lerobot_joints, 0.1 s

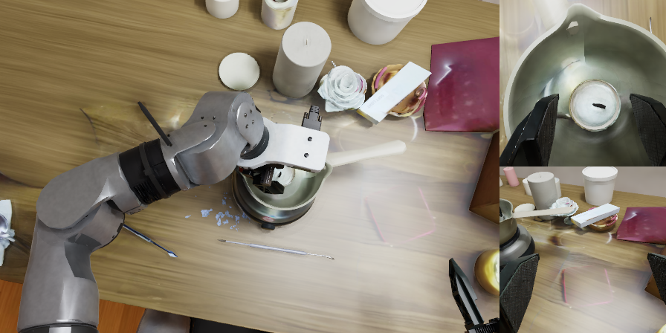R joints 5 -26 -58 -34 19 53 69, 229 -275 184, 88 38 -28, 39 -92 -4, 82. L joints -80 31 -58 12 -19 51 -65, 307 -24 111, -3 -50 -87, -100 4 2, 54. Camera 155 35 705, 24 -1 -97, 19 -98 6
{"right_j1.pos": 5.1, "right_j2.pos": -25.9, "right_j3.pos": -58.0, "right_j4.pos": -33.6, "right_j5.pos": 18.7, "right_j6.pos": 52.6, "right_j7.pos": 69.3, "right_grip.pos": 100, "left_j1.pos": -79.8, "left_j2.pos": 31.2, "left_j3.pos": -57.8, "left_j4.pos": 12.5, "left_j5.pos": -19.5, "left_j6.pos": 50.6, "left_j7.pos": -65.2, "left_grip.pos": 66}

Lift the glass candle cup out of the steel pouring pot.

{"right_j1.pos": 5.1, "right_j2.pos": -25.9, "right_j3.pos": -58.0, "right_j4.pos": -33.6, "right_j5.pos": 18.7, "right_j6.pos": 52.6, "right_j7.pos": 69.3, "right_grip.pos": 100, "left_j1.pos": -78.0, "left_j2.pos": 30.2, "left_j3.pos": -58.7, "left_j4.pos": 13.9, "left_j5.pos": -18.5, "left_j6.pos": 48.7, "left_j7.pos": -63.9, "left_grip.pos": 65}
